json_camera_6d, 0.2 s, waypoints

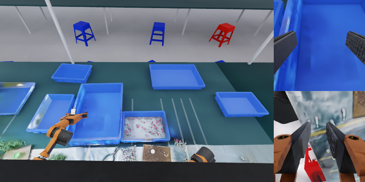R 203 499 722, -3 67 75, 30 -71 64, 26. L -399 155 934, 0 -11 99, 100 1 0, 73. Base. Camera 971, 2 -67 -74
{"right": {"position": [0.203, 0.499, 0.722], "rotation": [-0.954, -0.239, 0.178, 0.297, -0.707, 0.641], "gripper": 0.026}, "left": {"position": [-0.399, 0.155, 0.934], "rotation": [0.008, -0.994, -0.110, 1.000, 0.008, 0.003], "gripper": 0.073}, "base": [0.000, 0.000, 0.000]}

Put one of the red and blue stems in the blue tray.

{"right": {"position": [0.211, 0.528, 0.715], "rotation": [-0.927, -0.293, 0.234, 0.375, -0.689, 0.621], "gripper": 0.026}, "left": {"position": [-0.399, 0.155, 0.934], "rotation": [0.008, -0.994, -0.110, 1.000, 0.008, 0.003], "gripper": 0.073}, "base": [0.000, 0.000, 0.000]}
